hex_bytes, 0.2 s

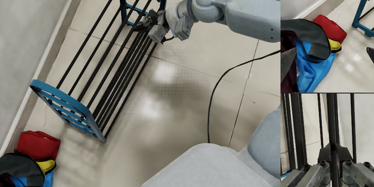R -18 1096 537, -73 67 9, -62 -71 33, 8. L -347 1221 -9, -27 59 76, 94 -1 34, 101. Camera 1455, 0 96 27, 100 0 0

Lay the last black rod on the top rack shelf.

8037E1818800800800FFF800800800800800800000
